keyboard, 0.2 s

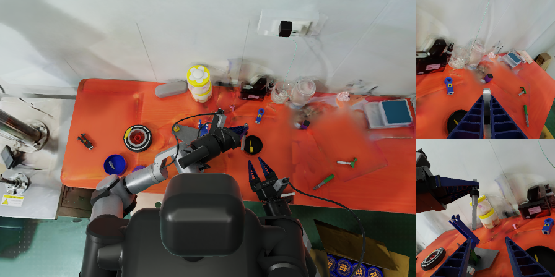R 182 1058 253, -35 -11 93, 83 43 36, 50. L 141 986 365, 79 27 56, 61 -51 -61, 10. Camera 1244, 0 95 31, 100 0 0

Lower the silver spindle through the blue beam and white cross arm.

R> a24 w6 i1 q2 j3 L> x10
